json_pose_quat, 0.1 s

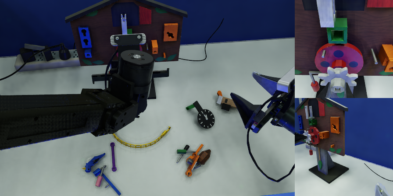R 367 -242 188, 77 63 8, 63 -78 0, 89. L 474 19 191, 97 -1 -26, -1 -100 0, 15. Camera -43 22 618, 68 -6 -73, -9 -100 0
{"right": {"position": [0.367, -0.242, 0.188], "rotation": [0.247, -0.639, -0.224, -0.693], "gripper": 0.089}, "left": {"position": [0.474, 0.019, 0.191], "rotation": [0.005, 0.794, -0.003, 0.608], "gripper": 0.015}}

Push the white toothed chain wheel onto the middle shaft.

{"right": {"position": [0.367, -0.241, 0.188]}, "left": {"position": [0.477, 0.019, 0.191], "rotation": [0.005, 0.793, -0.003, 0.609], "gripper": 0.000}}
